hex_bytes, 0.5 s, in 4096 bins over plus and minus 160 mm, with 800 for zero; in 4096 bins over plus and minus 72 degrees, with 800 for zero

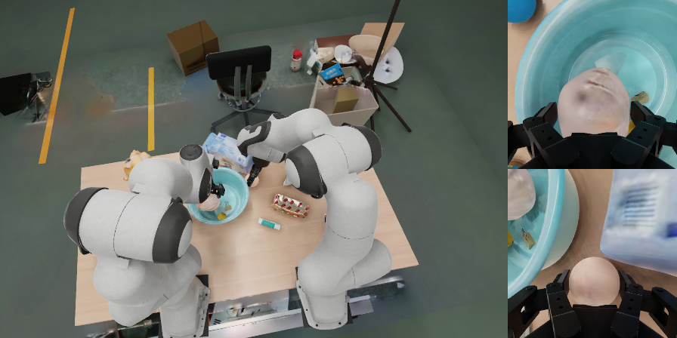R -21 1142 553, -34 89 -30, 31 41 86, 55. L -196 1098 465, 0 100 0, 98 0 -19, 85. Camera 1179, -1 89 47, 100 1 0

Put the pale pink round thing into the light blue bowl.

8007F47F9802804801D3C7F88057EC8007FF80100B
